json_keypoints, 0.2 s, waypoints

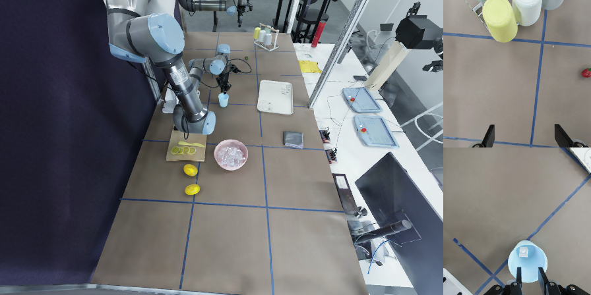R 326 -20 128, -1 0 -100, 70 -72 0, 29. L 429 853 212, -9 1 -100, 9 -100 -2, 88. Camera 382 -1137 1019, -4 57 -82, 100 6 -1
{"right": {"points": [326.8, -19.2, 247.9, 308.9, -2.0, 128.0, 342.9, -37.0, 127.9]}, "left": {"points": [439.5, 851.7, 331.6, 434.0, 799.7, 210.9, 424.6, 907.1, 213.3]}}

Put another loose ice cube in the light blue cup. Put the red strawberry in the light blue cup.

{"right": {"points": [326.9, -19.1, 249.8, 309.1, -2.1, 129.9, 342.9, -37.0, 129.8]}}
